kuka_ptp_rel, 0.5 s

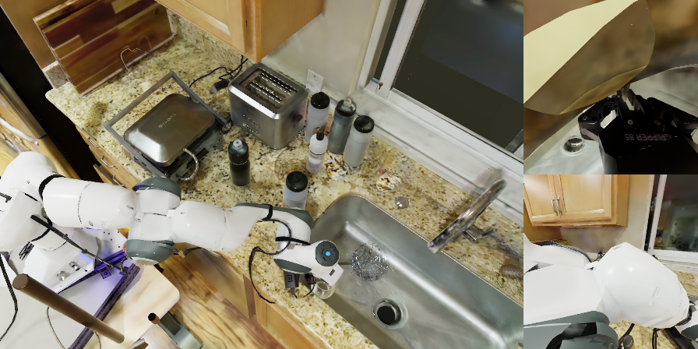R joints -56 85 10 -45 5 124 -16, 490 -548 119, 13 21 -97, 66 71 24, 18. Camera 55 -740 1436, 40 36 -84, 66 -75 -1

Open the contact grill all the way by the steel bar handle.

PTP_REL {A1 0.31, A2 -0.38, A3 -0.53, A4 -0.57, A5 0.35, A6 0.33, A7 0.04}
GRIP(38.3)
